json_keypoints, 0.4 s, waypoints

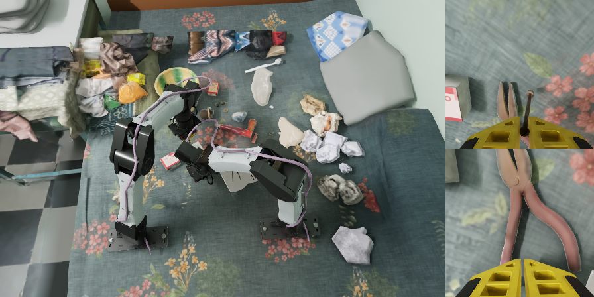R 231 36 35, 32 13 -94, 43 -90 2, 2. L 353 82 73, -4 2 -100, 60 -80 -4, 6. Camera -169 -22 981, 45 -3 -89, -7 -100 -1
{"right": {"points": [192.4, 20.1, 147.3, 226.1, 45.6, 34.5, 235.6, 25.8, 35.0]}, "left": {"points": [358.3, 80.0, 192.9, 361.1, 71.5, 72.6, 345.6, 92.3, 73.5]}}

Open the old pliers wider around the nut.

{"right": {"points": [193.8, 20.3, 148.7, 228.3, 47.6, 36.5, 238.0, 27.5, 36.8]}, "left": {"points": [359.2, 80.7, 199.6, 363.2, 72.9, 79.5, 351.3, 89.0, 79.8]}}
